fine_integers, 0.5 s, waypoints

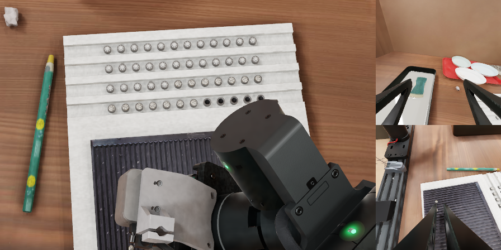R 128 -7 56, 4 69 -72, 100 -6 0, 14. L 243 265 178, 100 5 -9, 6 -99 11, 95. Camera 4 8 730, 33 -7 -94, 1 -100 7
12831,-741,5616,-18382,-17202,-7351,1395,24330,26495,17774,22744,1824,20912,9540

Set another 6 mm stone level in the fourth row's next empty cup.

12073,-634,5220,-18564,-17122,-7283,1466,24330,26498,17783,22731,1821,20929,9540
